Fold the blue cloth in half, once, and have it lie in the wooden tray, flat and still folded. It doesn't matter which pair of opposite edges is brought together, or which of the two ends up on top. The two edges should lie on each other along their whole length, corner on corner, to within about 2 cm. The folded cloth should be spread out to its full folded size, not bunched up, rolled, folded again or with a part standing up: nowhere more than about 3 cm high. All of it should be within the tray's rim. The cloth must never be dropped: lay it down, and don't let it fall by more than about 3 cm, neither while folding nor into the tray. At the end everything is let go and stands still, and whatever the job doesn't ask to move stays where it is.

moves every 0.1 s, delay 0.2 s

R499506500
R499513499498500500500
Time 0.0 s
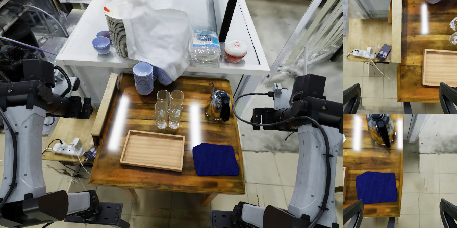C556 R584637333503588547600498496098 L420638341501588547600500498098

R498530497496499501487
R497541496496499501487
R495558495495498501478
R494566497495497501484
R493572500495496501476
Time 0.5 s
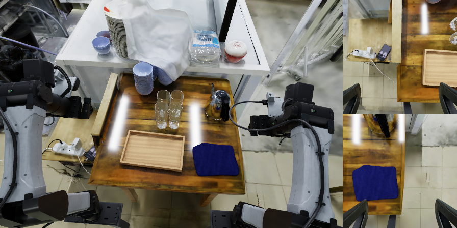C556 R583651331501592539600500496083 L420638341501588547600500498098

R493573503495496501484
R493572505496496501477
R494573507496496501485
R495567508496496501482
R495560508497496500489
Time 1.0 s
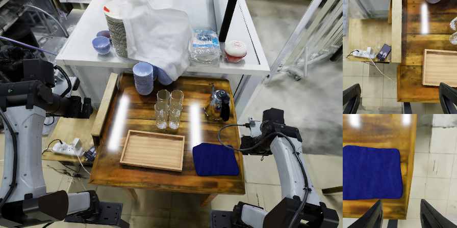C556 R580684326496597524600504499045 L420638341501588547600500498098

R496540510500497500490
R497526510502497499500
R499511509503498499500
R499505506
R498502502
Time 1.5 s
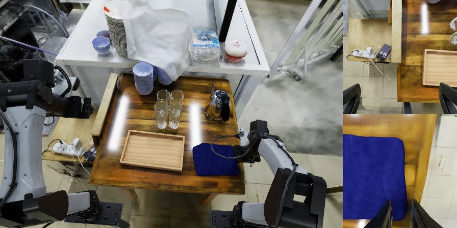C556 R579705326494598518600506501027 L420638341501588547600500498098

R498502498
R497503496
R497503495497499501500
R497503496
R498502496
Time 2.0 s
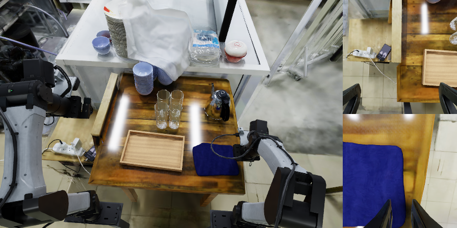C556 R579705328495598521600505501027 L420638341501588547600500498098

R498501497
R499500498
hold
hold
hold
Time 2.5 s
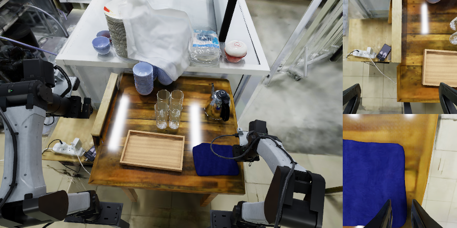C556 R578706328495598519600505502027 L420638341501588547600500498098

hold
hold
R502504503
R503509505
R503519505
R504525506
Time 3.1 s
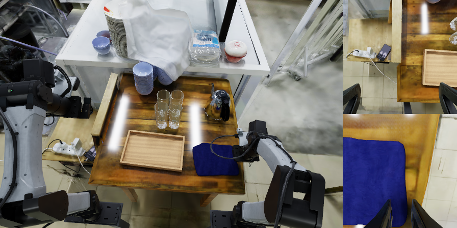C556 R578706327494598518600505502027 L420638341501588547600500498098

R503525505
R503520506504500499500
R503512507505500499473
R503511506504501499473
R504510504503501498487
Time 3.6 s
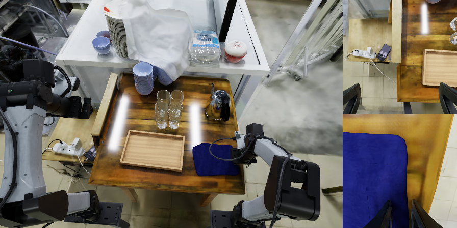C556 R578713327493599516600506503021 L420638341501588547600500498098

R503510503502501499492
R503509503502501499492
R503508502502501499492
R503508502
R503508502
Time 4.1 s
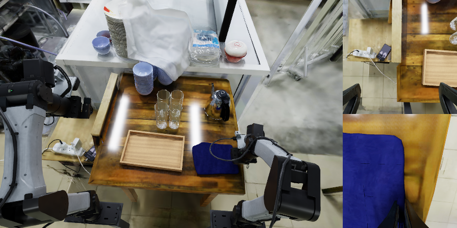C556 R579713328493598517600506503009 L420638341501588547600500498098

R503508502
R503508502
R503508502
R503508502
R503508502
R503508502
R503508502
R503508502
R503508502
R503508502
R503508502
R503508502
R502500502501501498493
R502493502501502496492
R497475502501502491492
R493457502501503486492
R482441503502503480492
R477433502503504475492
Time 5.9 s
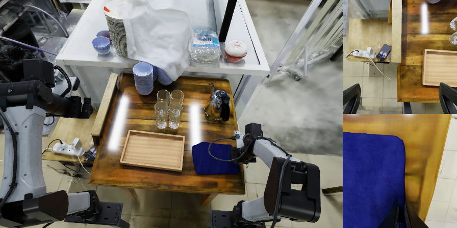C556 R577711328497599517600502505009 L420638341501588547600500498098

R467439497502506471492
R464446493501509468492
R460463491502512465492
R460479492503513463492
R468502492504513463492
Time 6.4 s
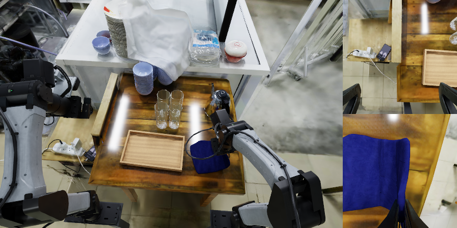C556 R557689331523595522596474514009 L420638341501588547600500498098

R477514495507513464492
R488522498509511470492
R491525502509508475492
R487521504509506491492
R480519506508505505492
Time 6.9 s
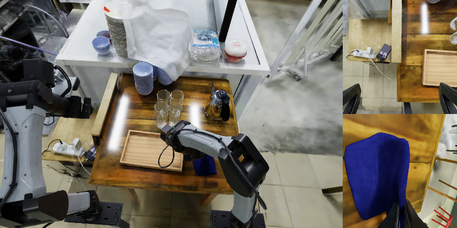C556 R539697327560578517577438511009 L420638341501588547600500498098

R478519506507504523492
R477526506505504535492
R480528505503504540492
R483529505501504540492
R484520507501502528514
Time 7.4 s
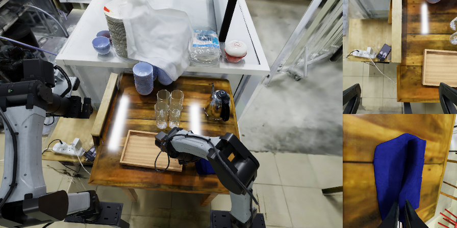C556 R534704327553582521583445505009 L420638341501588547600500498098

R483513507501501519507
R485500506501500511516
R492487506502500506509
R497485504502501503507
R498485505503501502500
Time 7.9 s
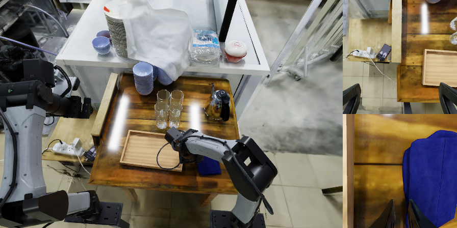C556 R531710327529594518595470503023 L420638341501588547600500498098

R499486506503501502500
R500487506504501501500
R500487506504501501500
R500487506504501501500
R500489506504501501500
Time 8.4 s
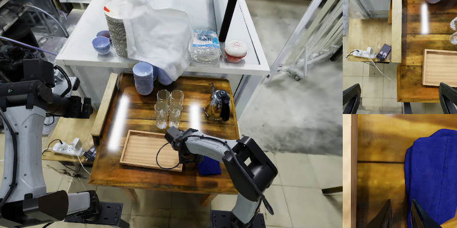C556 R530710327528594517596471504026 L420638341501588547600500498098

R501493505
R502498502
R502500501
R502500501
hold
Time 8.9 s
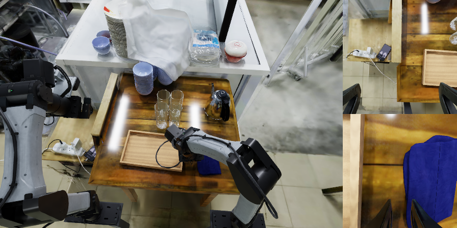C556 R530707328526594520596473503026 L420638341501588547600500498098

hold
hold
hold
R506502501500501504500
R511503503500501508500
R514512503499501510500
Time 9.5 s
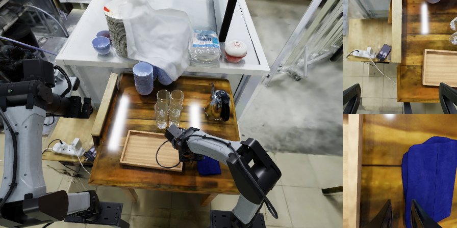C556 R530707328527594520596472503026 L420638341501588547600500498098

R511521502499499511500
R502526500498497508500
R495526499499496506500
R491517501500496505474
R493515499499497504474
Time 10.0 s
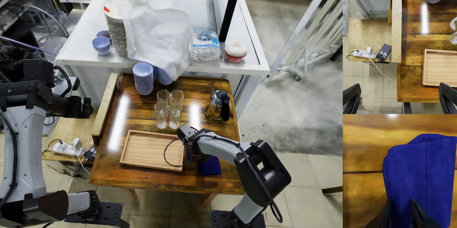C556 R537710329521596520598478498026 L420638341501588547600500498098

R496513497497497502490
R497513495497498502492
R497513495497498502492
R497513495497498502492
R497505495497498502492
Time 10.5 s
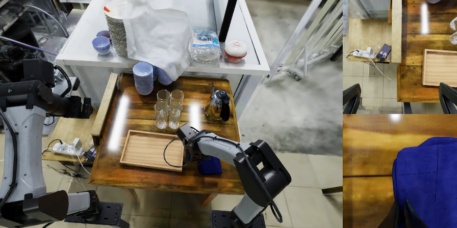C556 R536711330519596522598481499009 L420638341501588547600500498098

R498497495497498501492
R502478496497499501492
R505460496497499501492
R511441498
R517428499
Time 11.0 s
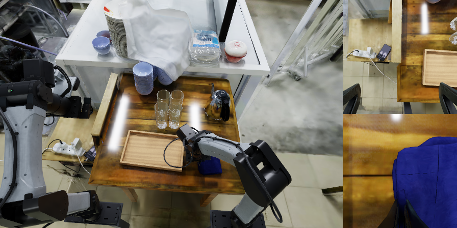C556 R536711330518596521598481501009 L420638341501588547600500498098

R524428498
R529433494
R527450491497499497492
R523462490497499497492
R515476491498498498493
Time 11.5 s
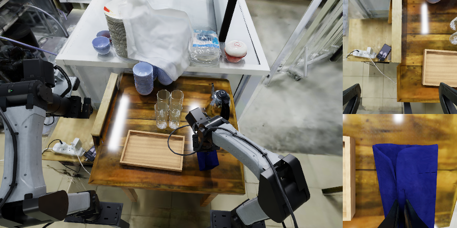C556 R541688332515596522599485500009 L420638341501588547600500498098

R509483493
R505485496
R503485498
R503485499
R502485500
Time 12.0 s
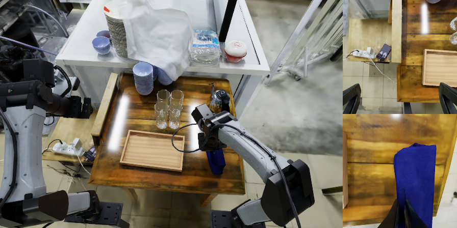C556 R545684330516597518598483502009 L420638341501588547600500498098

R502486501
R501491501
R502497500
R502500500
hold
